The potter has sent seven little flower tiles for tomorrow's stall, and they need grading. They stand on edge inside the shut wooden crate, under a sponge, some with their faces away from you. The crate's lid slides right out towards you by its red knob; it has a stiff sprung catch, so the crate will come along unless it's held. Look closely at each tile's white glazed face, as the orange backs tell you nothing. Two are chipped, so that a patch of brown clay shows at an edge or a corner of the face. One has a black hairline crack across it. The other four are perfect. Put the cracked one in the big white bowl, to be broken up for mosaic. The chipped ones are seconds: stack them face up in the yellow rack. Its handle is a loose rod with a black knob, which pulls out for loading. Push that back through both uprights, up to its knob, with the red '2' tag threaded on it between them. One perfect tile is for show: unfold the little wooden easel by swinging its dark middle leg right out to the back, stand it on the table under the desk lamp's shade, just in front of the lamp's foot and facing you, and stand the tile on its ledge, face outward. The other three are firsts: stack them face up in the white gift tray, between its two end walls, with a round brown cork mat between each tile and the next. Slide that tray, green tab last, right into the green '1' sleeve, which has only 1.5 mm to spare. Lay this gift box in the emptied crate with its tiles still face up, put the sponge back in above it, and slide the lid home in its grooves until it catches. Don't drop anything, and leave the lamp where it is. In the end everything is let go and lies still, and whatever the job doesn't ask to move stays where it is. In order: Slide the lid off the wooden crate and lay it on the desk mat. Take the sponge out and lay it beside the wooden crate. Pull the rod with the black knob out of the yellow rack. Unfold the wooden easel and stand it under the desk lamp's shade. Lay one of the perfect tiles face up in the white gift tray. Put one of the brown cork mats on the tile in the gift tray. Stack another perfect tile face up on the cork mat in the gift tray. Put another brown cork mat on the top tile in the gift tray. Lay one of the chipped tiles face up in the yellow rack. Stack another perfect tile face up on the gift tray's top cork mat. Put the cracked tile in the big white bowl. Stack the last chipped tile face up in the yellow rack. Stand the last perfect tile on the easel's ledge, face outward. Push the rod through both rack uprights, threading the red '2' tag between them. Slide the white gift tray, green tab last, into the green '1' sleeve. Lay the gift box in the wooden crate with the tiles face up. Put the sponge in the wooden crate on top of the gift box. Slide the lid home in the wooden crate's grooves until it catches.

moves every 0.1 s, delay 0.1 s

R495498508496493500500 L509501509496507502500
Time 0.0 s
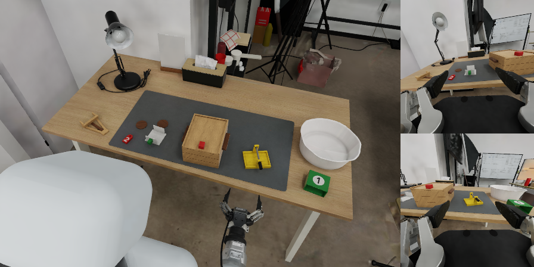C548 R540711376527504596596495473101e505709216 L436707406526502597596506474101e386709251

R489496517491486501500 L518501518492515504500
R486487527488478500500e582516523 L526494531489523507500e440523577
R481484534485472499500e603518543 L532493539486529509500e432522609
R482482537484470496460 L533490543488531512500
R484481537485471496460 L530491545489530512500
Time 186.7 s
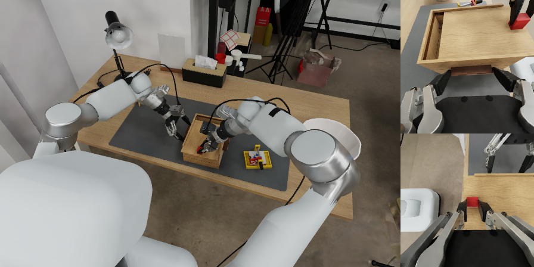C548 R501713422447584514528501596026e565612333 L489723449561577482471500404090e399645388

R505499516e497511508
R504499514e498511507
R504499515
R505499517
R503499510
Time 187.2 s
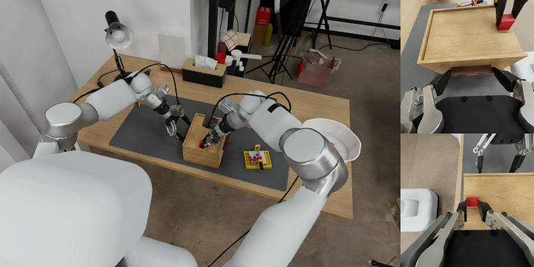C548 R502713427447584513527502596026e562615336 L489723450561577482472500404090e399645388

R503499509 L500500497
R503499507 L501500496
R503499507 L501500496
R503499507 L501500496
R503499507 L501500496
R503499506 L501500496
R503498506 L501500495
R502499504501501500521 L501500495
R502499502501501500521 L501500495
R502499502501501500519 L501500495500501500514
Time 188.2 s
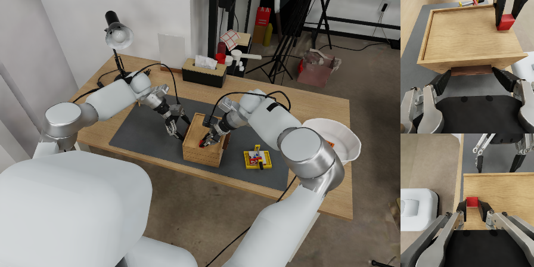C548 R503713428447584514527501596040e562616337 L489723450561577483473501404090e399645388

R501499499500501500506 L501500496500501500512
L501500496499501500510
hold
hold
hold
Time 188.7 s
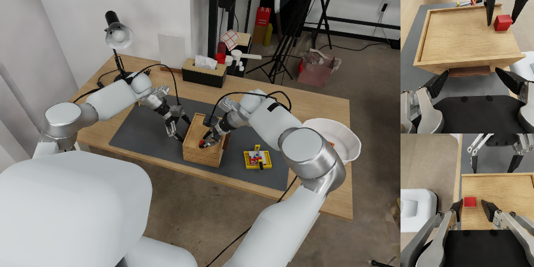C548 R503713428447584515528501596046e563615336 L489723449561577482472500404101e399645388

hold
R505490499
R510481498
R522469492 L494490503
R530465485500499500500 L488480505
R544468473 L472468506
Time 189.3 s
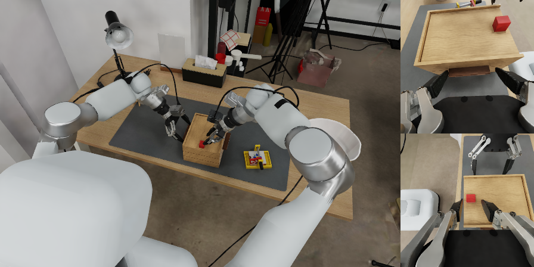C548 R510702425446583514528502596046e567612330 L487720449561577481471499404101e395643387

R549474462 L462463505
R542483465e530497462 L446466500
R528488475e522503473 L438472494501499500500
R509493488 L447481493
R502497496 L463486494
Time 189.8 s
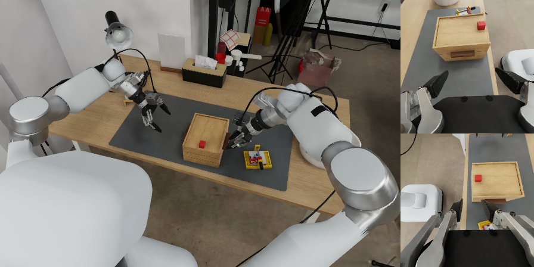C548 R528693412447583514528501596046e577608316 L461706449562577483474500404101e380636383

L485493495
L494497499
hold
hold
hold
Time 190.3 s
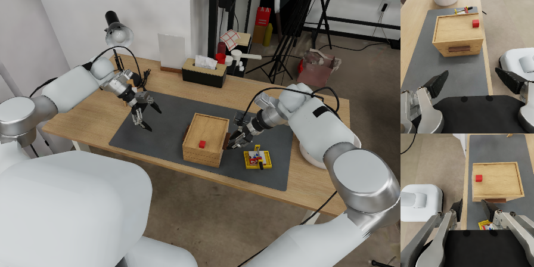C548 R527693411447583514527501596046e578608315 L457704448562577483473500404101e375634381

hold
hold
hold
hold
hold
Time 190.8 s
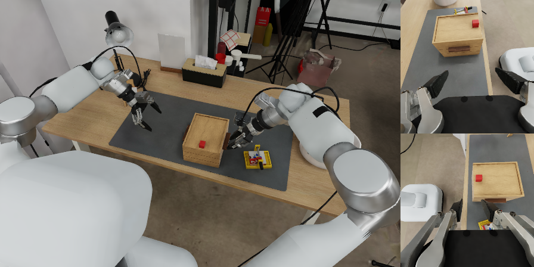C548 R527693411447583514527501596046e578608315 L457704448561577483472500404101e375634381

hold
hold
hold
hold
hold
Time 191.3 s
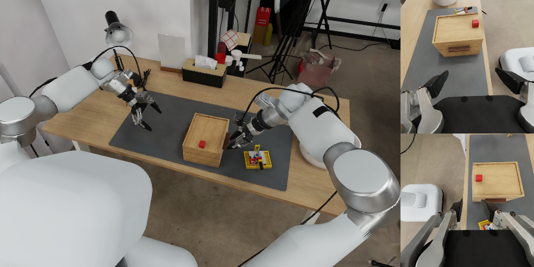C548 R527693411447583514527501596046e578608315 L457704448561577483472500404101e375634381

done
